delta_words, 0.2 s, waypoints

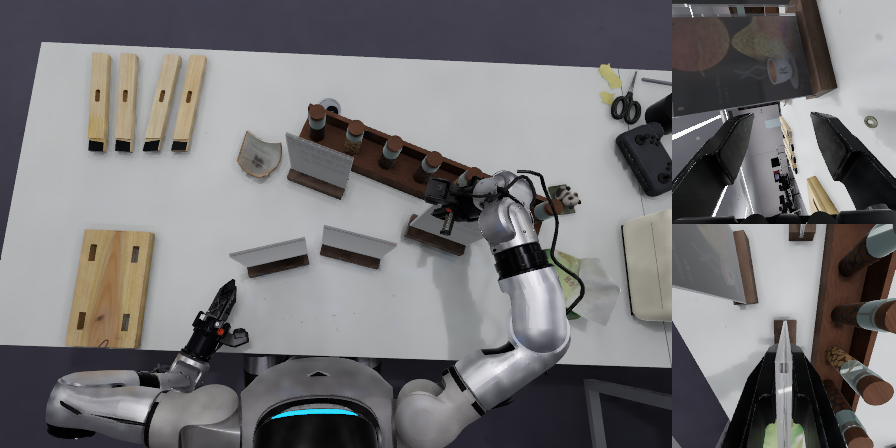R 219 687 169, -28 96 8, 34 2 94, 6. L -161 771 33, 38 20 90, -14 98 -16, 55. Camera 849, 5 98 20, 100 -5 0

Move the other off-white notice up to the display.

R right 6 up 2 away 13 tipaway 1 cw 1 close 6 L right 0 tipaway 0 open 1
